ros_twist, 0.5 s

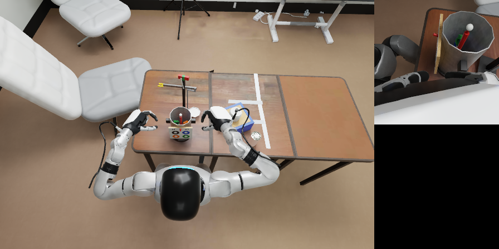R 315 -83 196, -3 67 -74, 99 11 6, 24, tips -19 116 169, -20 152 173, -20 111 95, -39 113 88, -57 125 83. L 315 145 194, 10 -86 -50, 99 8 6, 25, tips 5 116 169, 5 154 172, 13 112 98, 34 115 95, 53 125 92. Camera -173 -20 1067, 49 1 -87, 4 -100 0

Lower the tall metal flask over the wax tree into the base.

right_twist: {linear: {x: -0.001, y: 0.000, z: -0.002}, angular: {x: 0.00, y: 0.00, z: 0.00}}
right_gripper: {position: 0.032}
right_thumb: {thumb_x: 0.000, thumb_y: 0.000, thumb_z: 0.000}
right_index: {index_x: 0.000, index_y: 0.000, index_z: 0.000}
right_middle: {middle_x: 0.000, middle_y: 0.000, middle_z: 0.000}
right_ring: {ring_x: 0.000, ring_y: 0.000, ring_z: 0.000}
right_little: {little_x: 0.000, little_y: 0.000, little_z: 0.000}
left_twist: {linear: {x: 0.000, y: -0.001, z: -0.001}, angular: {x: 0.00, y: 0.00, z: 0.00}}
left_gripper: {position: 0.032}
left_thumb: {thumb_x: 0.000, thumb_y: -0.002, thumb_z: 0.001}
left_index: {index_x: 0.000, index_y: 0.000, index_z: 0.000}
left_middle: {middle_x: 0.000, middle_y: 0.000, middle_z: 0.000}
left_ring: {ring_x: 0.000, ring_y: 0.000, ring_z: 0.000}
left_little: {little_x: 0.000, little_y: 0.000, little_z: 0.000}
